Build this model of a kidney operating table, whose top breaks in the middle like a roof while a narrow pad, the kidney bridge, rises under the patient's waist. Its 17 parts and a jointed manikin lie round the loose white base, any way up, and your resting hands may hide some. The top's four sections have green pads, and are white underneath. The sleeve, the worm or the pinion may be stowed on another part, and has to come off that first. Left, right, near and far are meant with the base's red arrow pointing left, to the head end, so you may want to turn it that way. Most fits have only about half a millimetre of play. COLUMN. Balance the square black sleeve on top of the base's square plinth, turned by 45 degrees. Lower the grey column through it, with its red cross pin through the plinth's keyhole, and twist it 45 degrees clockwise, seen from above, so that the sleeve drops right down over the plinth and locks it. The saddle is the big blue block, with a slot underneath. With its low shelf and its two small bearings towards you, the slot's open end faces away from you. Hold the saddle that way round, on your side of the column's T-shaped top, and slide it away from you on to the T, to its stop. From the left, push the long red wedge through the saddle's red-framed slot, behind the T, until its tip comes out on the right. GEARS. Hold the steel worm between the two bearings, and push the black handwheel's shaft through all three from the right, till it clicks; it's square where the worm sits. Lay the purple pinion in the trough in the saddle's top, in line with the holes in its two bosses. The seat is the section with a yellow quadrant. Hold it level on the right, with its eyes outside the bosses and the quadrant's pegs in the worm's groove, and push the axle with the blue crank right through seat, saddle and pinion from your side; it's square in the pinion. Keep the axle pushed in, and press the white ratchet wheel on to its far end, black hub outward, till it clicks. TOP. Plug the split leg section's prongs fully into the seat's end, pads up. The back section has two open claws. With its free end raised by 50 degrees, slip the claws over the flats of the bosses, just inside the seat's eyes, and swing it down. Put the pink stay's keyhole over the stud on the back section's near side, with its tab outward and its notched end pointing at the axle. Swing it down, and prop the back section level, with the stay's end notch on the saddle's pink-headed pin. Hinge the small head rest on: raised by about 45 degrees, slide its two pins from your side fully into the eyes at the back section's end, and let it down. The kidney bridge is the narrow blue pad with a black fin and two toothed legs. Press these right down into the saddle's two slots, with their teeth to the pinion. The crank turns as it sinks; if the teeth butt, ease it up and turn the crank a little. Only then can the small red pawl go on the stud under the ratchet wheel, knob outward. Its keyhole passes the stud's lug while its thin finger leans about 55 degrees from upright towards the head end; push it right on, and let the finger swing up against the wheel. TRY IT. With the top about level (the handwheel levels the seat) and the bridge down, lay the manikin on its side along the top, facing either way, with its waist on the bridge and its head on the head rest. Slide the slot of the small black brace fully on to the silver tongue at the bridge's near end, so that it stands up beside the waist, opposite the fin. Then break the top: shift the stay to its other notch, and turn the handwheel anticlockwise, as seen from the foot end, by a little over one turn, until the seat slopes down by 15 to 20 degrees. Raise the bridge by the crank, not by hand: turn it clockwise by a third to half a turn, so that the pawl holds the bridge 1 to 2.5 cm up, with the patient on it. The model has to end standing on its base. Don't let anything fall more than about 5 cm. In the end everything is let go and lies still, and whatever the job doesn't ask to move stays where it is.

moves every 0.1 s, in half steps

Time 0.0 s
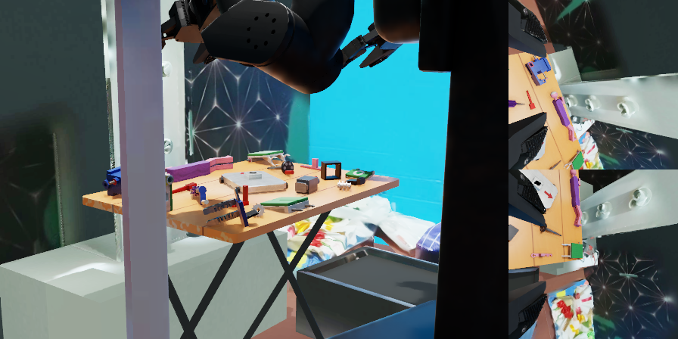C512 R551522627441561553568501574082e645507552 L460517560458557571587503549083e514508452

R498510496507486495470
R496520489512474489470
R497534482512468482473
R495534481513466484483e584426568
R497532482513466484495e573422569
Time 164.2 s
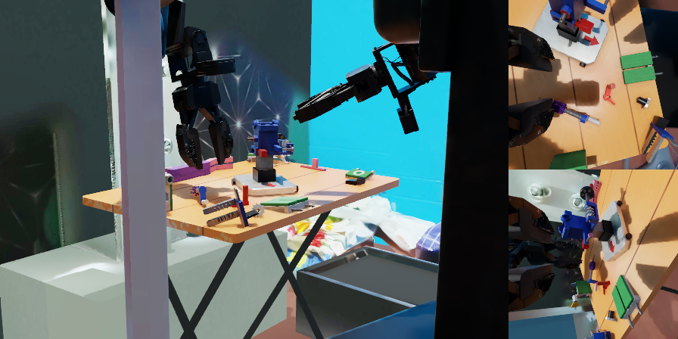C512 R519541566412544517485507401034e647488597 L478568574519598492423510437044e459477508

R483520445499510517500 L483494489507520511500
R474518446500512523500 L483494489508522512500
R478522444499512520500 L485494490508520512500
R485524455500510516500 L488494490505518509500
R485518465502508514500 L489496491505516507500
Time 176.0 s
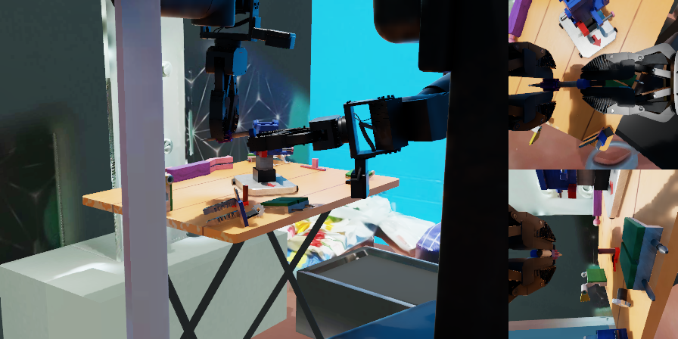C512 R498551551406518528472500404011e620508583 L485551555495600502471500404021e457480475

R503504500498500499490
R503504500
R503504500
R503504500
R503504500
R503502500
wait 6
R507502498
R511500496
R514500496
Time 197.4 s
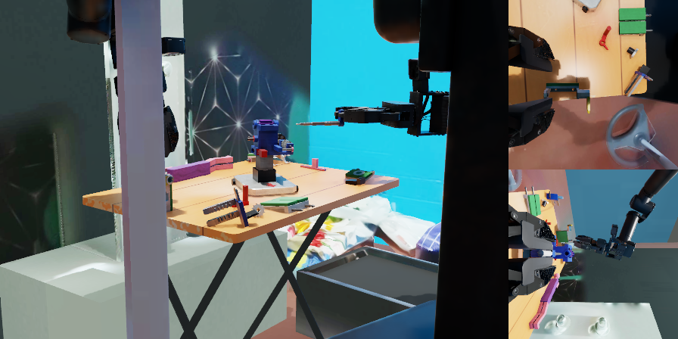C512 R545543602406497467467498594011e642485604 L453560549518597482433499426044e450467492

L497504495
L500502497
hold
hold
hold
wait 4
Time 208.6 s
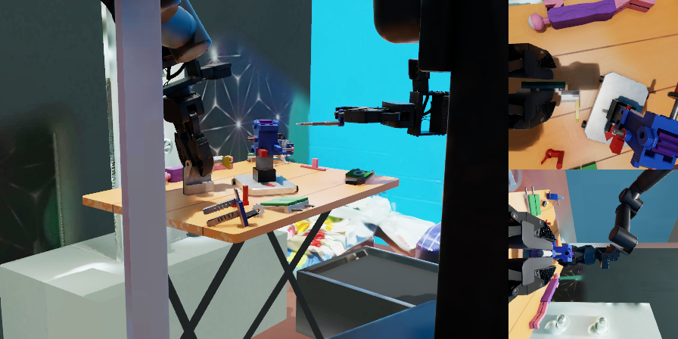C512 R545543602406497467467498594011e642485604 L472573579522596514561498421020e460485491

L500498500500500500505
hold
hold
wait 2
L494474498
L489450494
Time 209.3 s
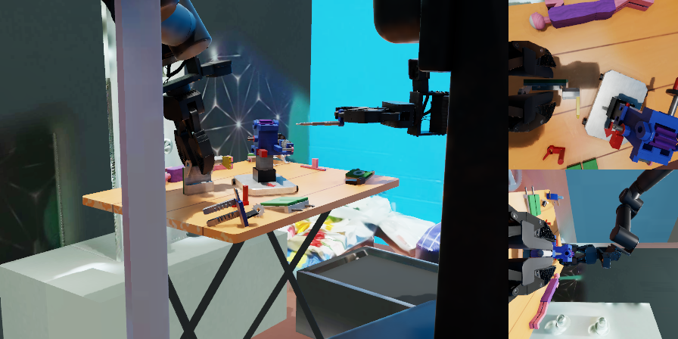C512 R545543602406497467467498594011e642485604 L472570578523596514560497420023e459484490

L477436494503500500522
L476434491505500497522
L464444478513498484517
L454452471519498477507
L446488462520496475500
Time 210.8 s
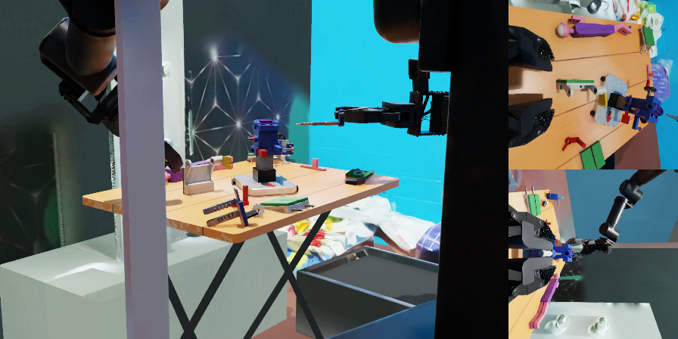C512 R545543602406497467467498594011e642485604 L459569569555573541560499420044e459483474

L503514503
L503514503504500495500
L503514503504500495500
L503514500
L502506501
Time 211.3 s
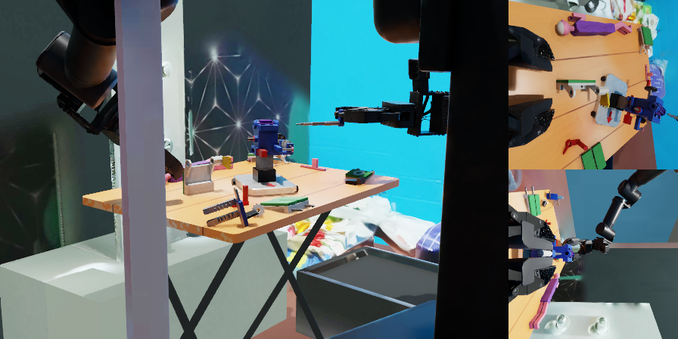C512 R545543602406497467467498594011e642485604 L460571569557571542560499420044e460486477

hold
hold
hold
L514512511501500498489
L528522520501498498489
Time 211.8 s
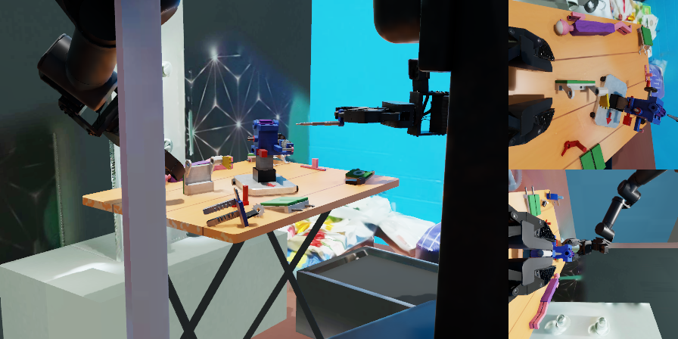C512 R545543602406497467467498594011e642485604 L461573570557570543561499421040e461487478

L524518514500500500491
L519518508
L517518511502500501500
L518516512
L515516507
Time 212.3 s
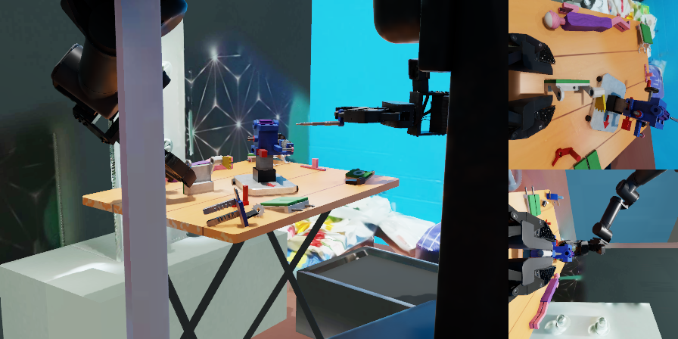C512 R545543602406497467467498594011e642485604 L466576574557569544561500421034e463489480

L512516504
L511514506
L507510503
L506510502
L505510504
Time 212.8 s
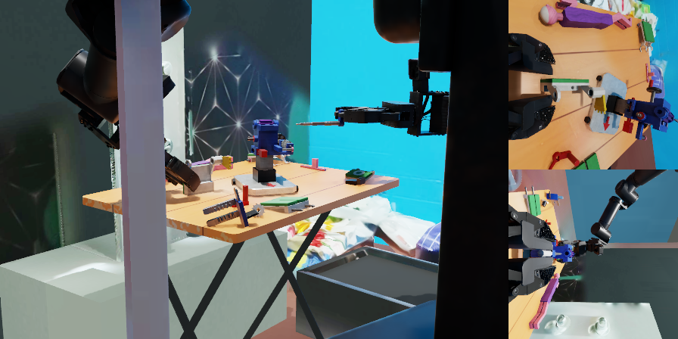C512 R545543602406497467467498594011e642485604 L468578575557570544561500421034e464490481

L509512505
L509510505
L503506503500500500466
L500504500500500500466
L500504500499500502475
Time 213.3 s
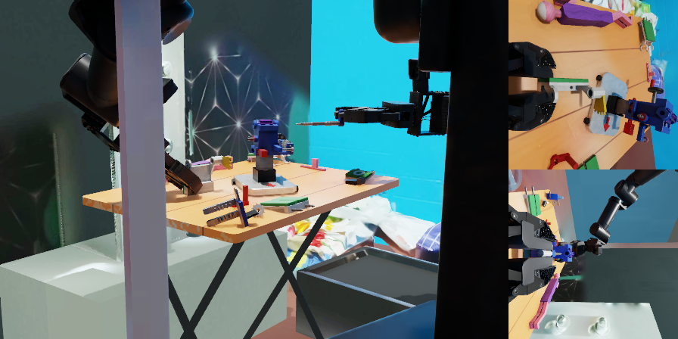C512 R545543602406497467467498594011e642485604 L469580576557569544561500421021e465491482

L500502500499500502480
L501502498499500502480
L500502497500500500480
hold
hold
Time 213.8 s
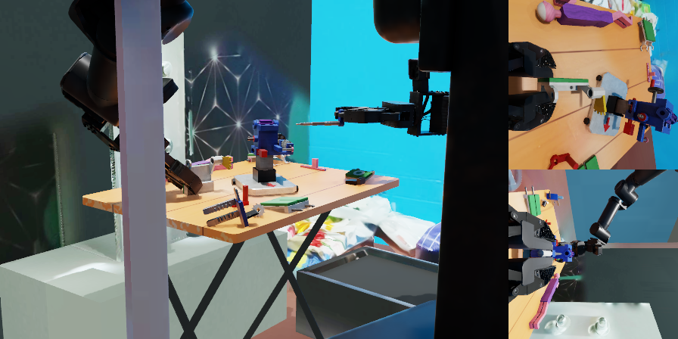C512 R545543602406497467467498594011e642485604 L469580576557570544561500421021e464491482

hold
hold
R503498493510506503490 L500476500
R510496485522510508490 L502448501
R510498490516506505490 L505426507509502505490
R505500504504504501490 L508422512518504509490
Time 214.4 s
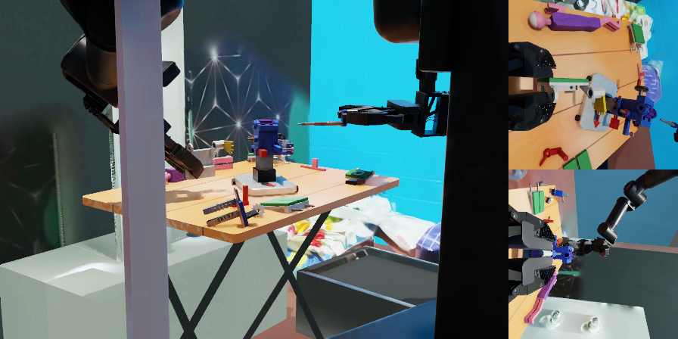C512 R546543599404497471471488595011e644486603 L470570576556569546560504420021e462487476

R501498506 L509444508514504508490
L512446510518504509490
L516436515524504512490
Re508504491 L516438513521504512490
Re509506489 L517440517524506514490
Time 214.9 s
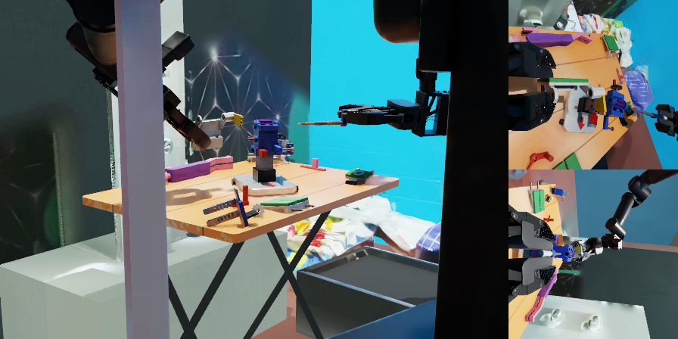C512 R546543600404497471472488595011e644486602 L474555580551565556556524421021e459481467

L521436519530508517490
L525438520535508518490
L525446520533506519490
L527456517532508518490
L526458518533508516490e508504483
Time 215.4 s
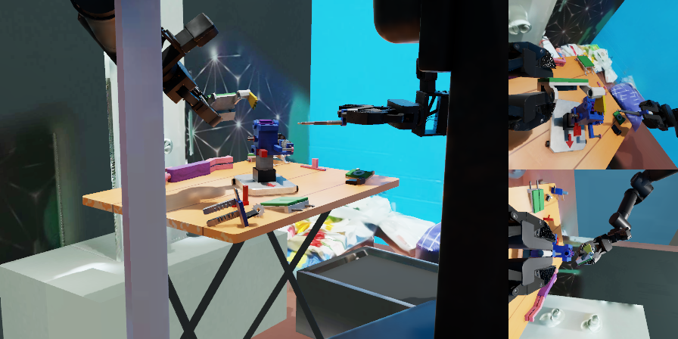C512 R546543600404497471472488595011e645486602 L480542585546554570545554429021e459478461

L525464520533508516490e510510488
L526466521533508516490
L529466521535508518490
L529468521533506519490
Re506506489 L529470521532508518490
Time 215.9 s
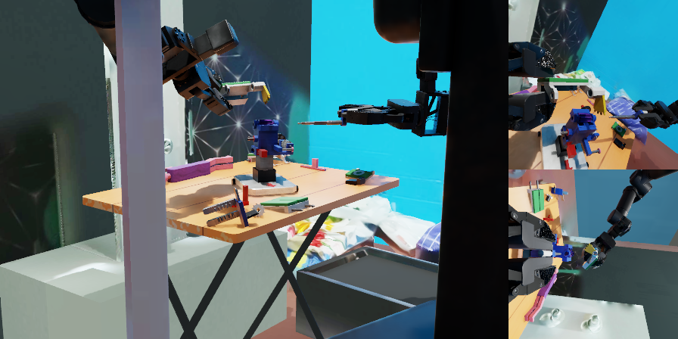C512 R546543600404497471472488595011e645486602 L486534591543539582530579447021e461481459

Re506506489 L529470521533508516490
L525476523535508518490
L525482520533508516490
L524490522533506516490
L526496521532506518490
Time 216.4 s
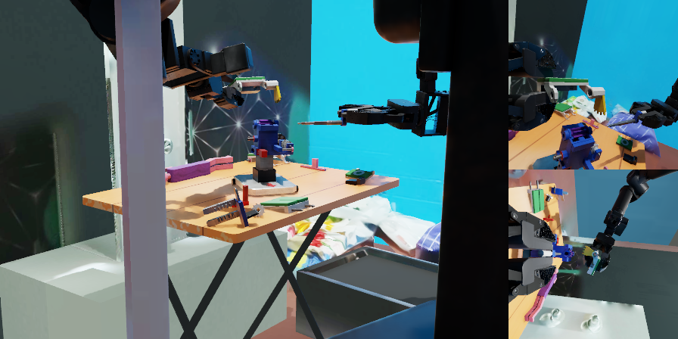C512 R546543600404497471472488595011e646486600 L492529596544520588513595472021e464486462

L528510520530508517490
L525516517527508514490
L516516513520504511490
L511510512515502507490
L510510510513502506490
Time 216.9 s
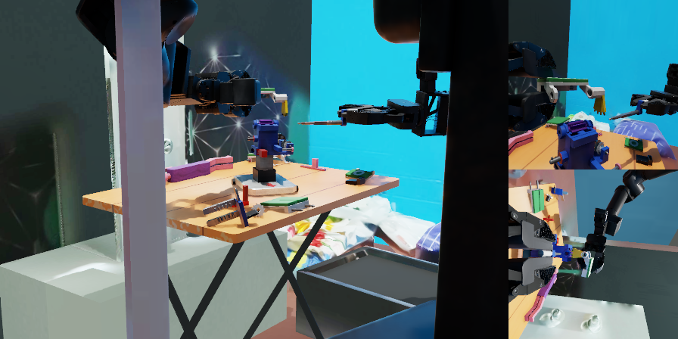C512 R546543600404497471472488595011e646486600 L497533599546507588503600491021e467492467

L508510509511502506490
L507508508509502505490
Re506506489 L507506508509502505490
Re506506489 L507506508511502506490
L507504508511502506490
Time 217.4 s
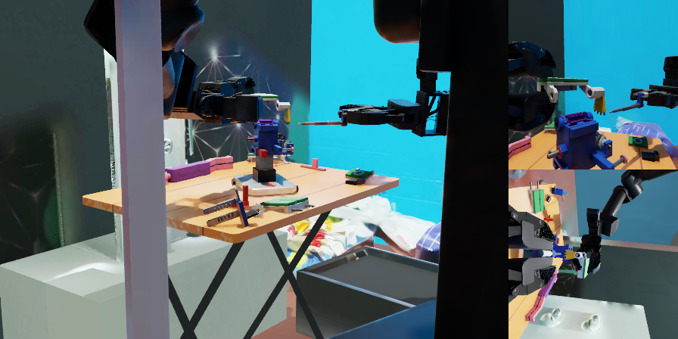C512 R547543600404497471472488595011e647487599 L499535601548502588498600499021e469494471

L503502505505502504490
L500498503
L497496503
hold
hold
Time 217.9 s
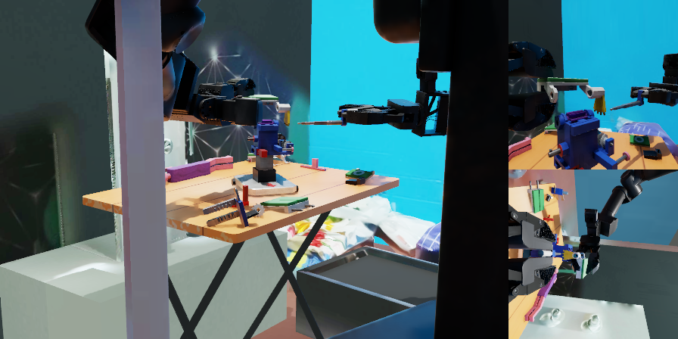C512 R547543600404497471472488595011e647487599 L499536601548502588497600500021e469495471

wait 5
L503506500
L503510500
L501514498
L500514497500500497490
L501514498
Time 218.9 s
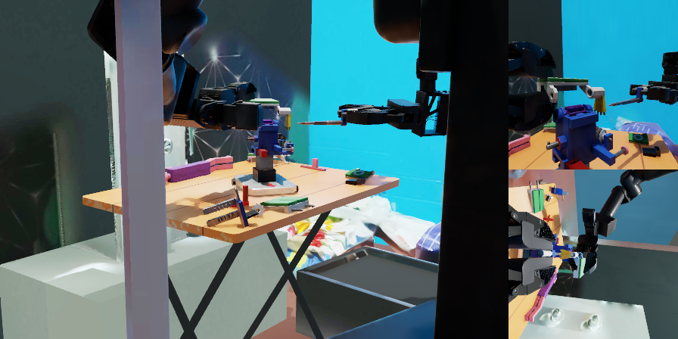C512 R546543600404497471472488595011e647487599 L499538601549501587498600500021e470495472

L500510500
L500504500
hold
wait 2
L500504500
L500510500
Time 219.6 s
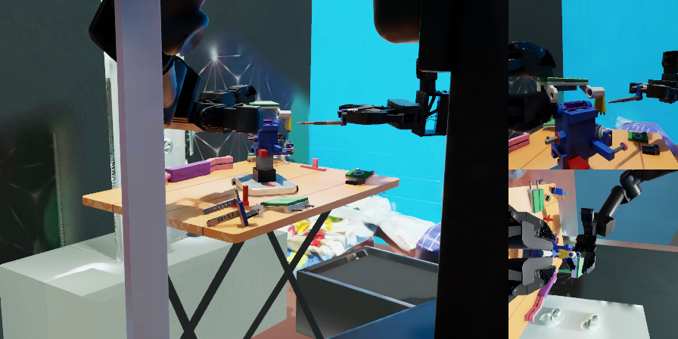C512 R546543600404497471472488595011e647487599 L500539601549501587498600500021e470496473

L498514499
L498514499
L500512500
L502506501
hold
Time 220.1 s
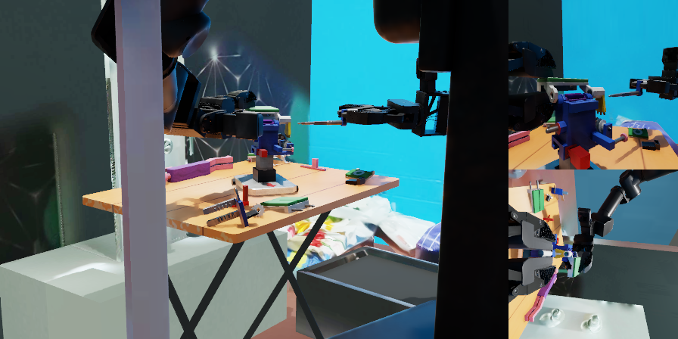C512 R546543600404497471472488595011e647487599 L499542601548501587498600500021e471497474

hold
hold
L500504500
L500508500500500503490
L500512500
L500510500
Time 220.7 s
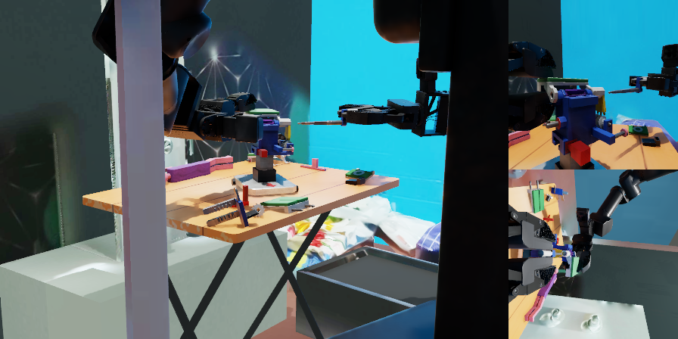C512 R546543600404497471472488595011e647487599 L499544601549501587497600500021e471497475

L500506500
hold
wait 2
R494502498502500501490
R490504497
R488504498502500504490
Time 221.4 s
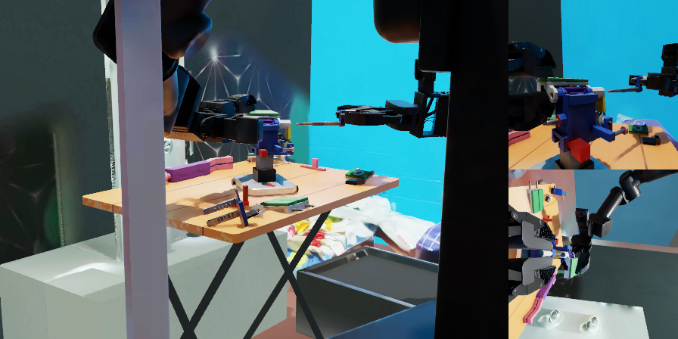C512 R545543599404496471471488595011e646488599 L499544601549501587497600500021e471497475

R489504501
R488504498
R489504501502502501490
R493502502
hold
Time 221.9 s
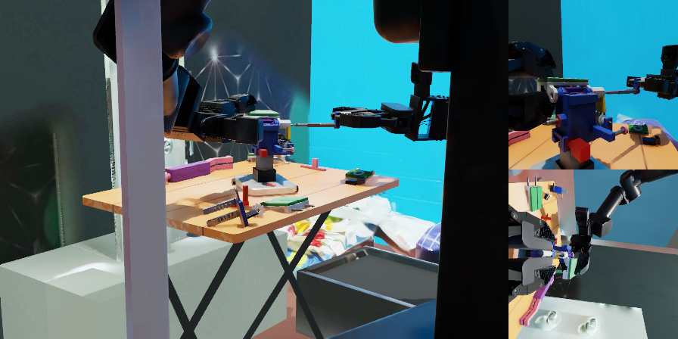C512 R543544598404495471472486595011e644490598 L499544601549501587497600500021e471497475

R502500504
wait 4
R496500499
R490500497
R485498496
R484496495
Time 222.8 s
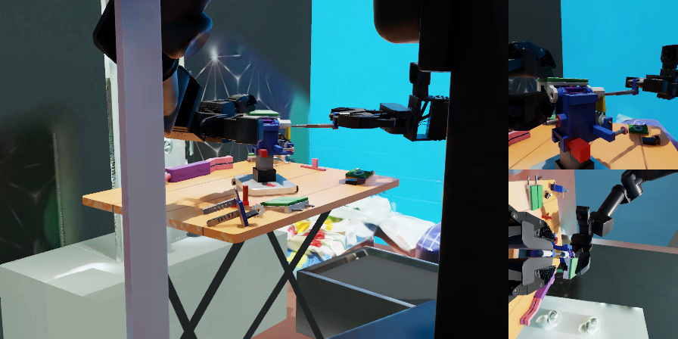C512 R542544598404495471472486595011e644490598 L499544601549501587497600500021e471497475

R485496496
R485498496
R484498497
R485498496
R485498496
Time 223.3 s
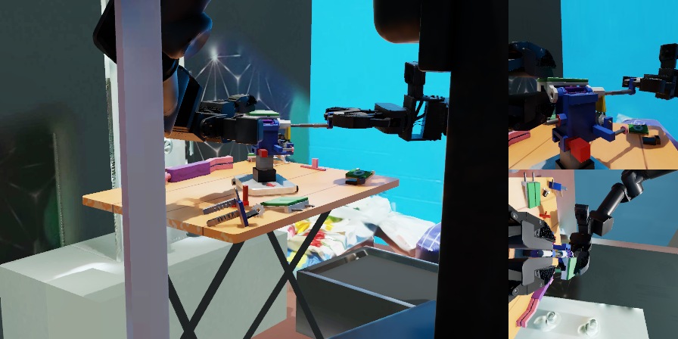C512 R539544597404495471472486595011e643491598 L499544601549501587497600500021e471497475

R485498496
R484496495
R485498496
R485498496e498508493
R485498496e499508492
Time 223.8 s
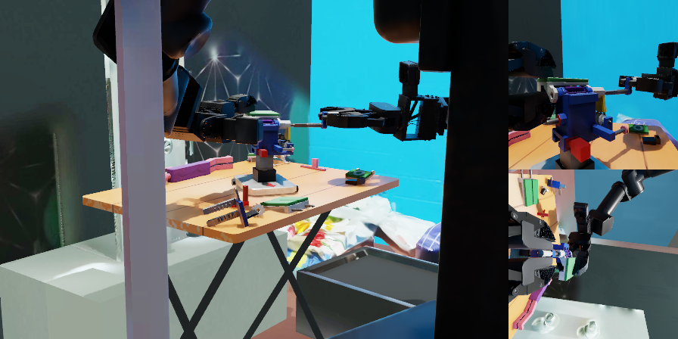C512 R535544597404495471472486595011e642491598 L499544601548502587497600500021e471497475

R487498494
R487498494
R487498494
R485498496
R484498495
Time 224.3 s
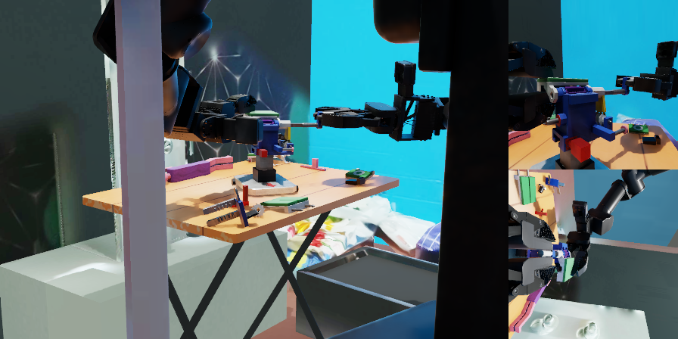C512 R533544596404495471472486595011e642492598 L499544601548502587497600500021e471497475

R484498495
R485500496
R485500496
R485498496
R485498496
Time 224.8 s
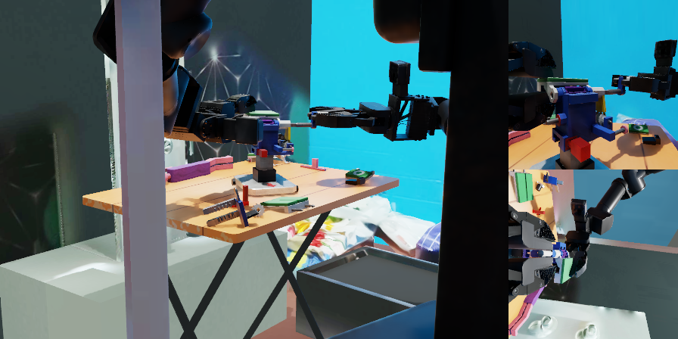C512 R530543595404495471472486595011e641493598 L499544601548502587497600500021e471497475

R485500496
R485500496
R485500496
R491500498
R496500499
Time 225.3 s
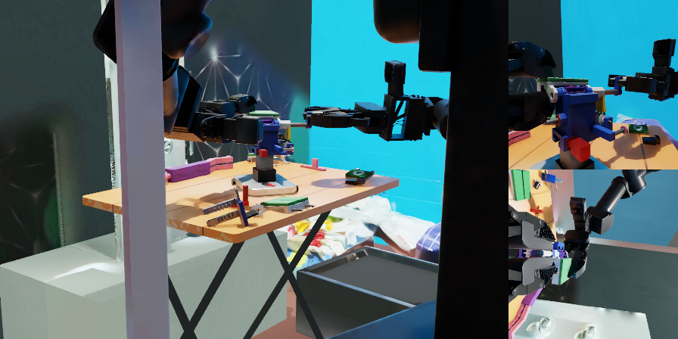C512 R527543594404495471472486595011e639493598 L499544601549502587497600500021e471497475

hold
hold
R496500499
R494498498501500498490
R490498497
R490498497
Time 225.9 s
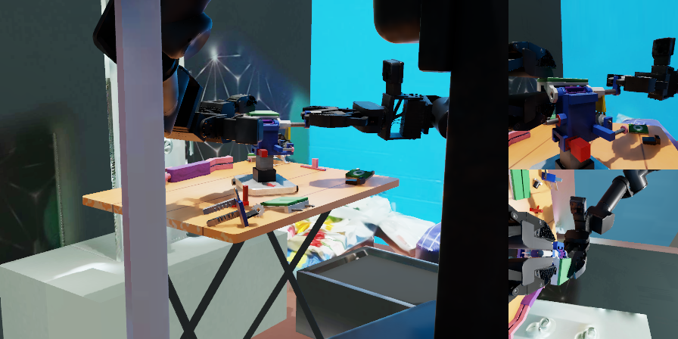C512 R526543593404496471472486595011e639493598 L499544601549502587497600500021e471497475

R490500497
R487500497
R485500496
R487500497
R494500498
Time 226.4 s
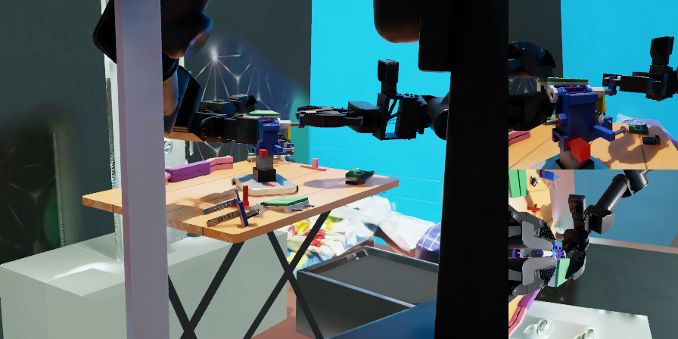C512 R523543593404495471472486595011e638493598 L499544601549501587497600500021e471497475

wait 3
R496500499
R490500497
R487500497
R487500497
R488500496
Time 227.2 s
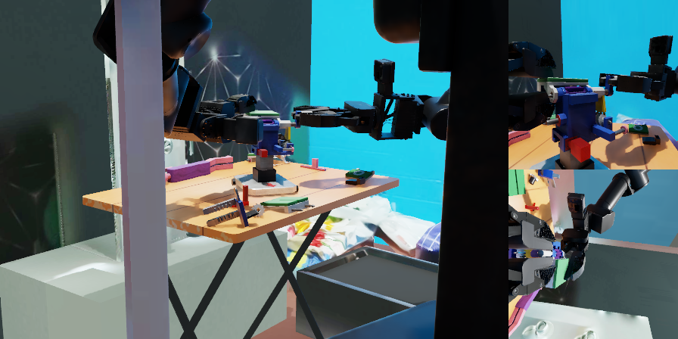C512 R521543592404495471472486595011e637494598 L499544601549502587497600500021e471497475

R490500497
R490500497
R487500497
R487500497
R494500498
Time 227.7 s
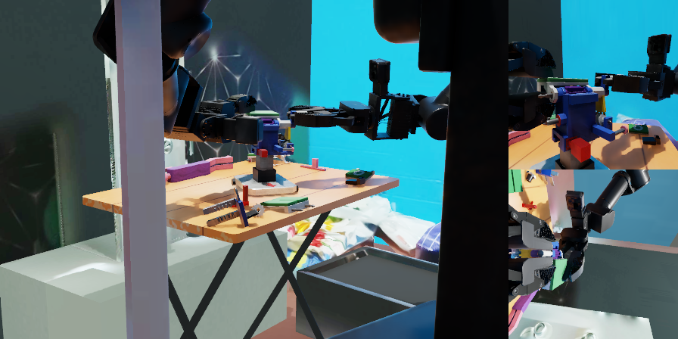C512 R518543591404495471472486595011e636495598 L499544601548502587497600500021e471497475

hold
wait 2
R498500499500500500514 L500500500500502500514
R498500499500500500514 L500500500500502500513
R500500500500500500513 L499502502500500500511
R500500500500500500507 L500506500500498500505
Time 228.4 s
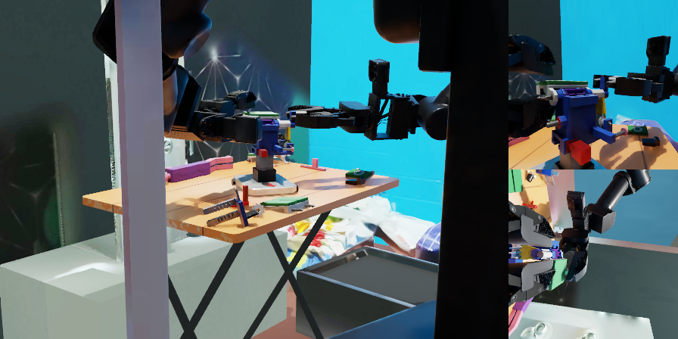C512 R518543591404496471472486595022e636495598 L500543601549501587497600501031e471497475

L500506500
L500506497
L500504497
L498504499
R516500505 L484504475
R534500509 L470506451
